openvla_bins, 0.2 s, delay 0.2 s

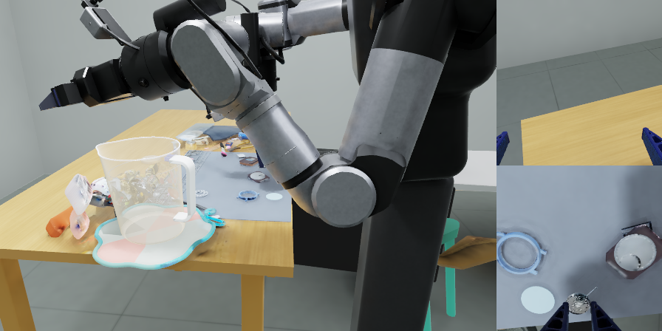R 31 -7 837, 0 94 34, 22 -33 92, 19. L -297 -109 610, -90 14 42, 36 -30 88, 103. Camera 346, 0 -94 -34

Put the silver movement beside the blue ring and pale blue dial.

122 142 99 128 128 128 11 128 128 128 128 128 128 255
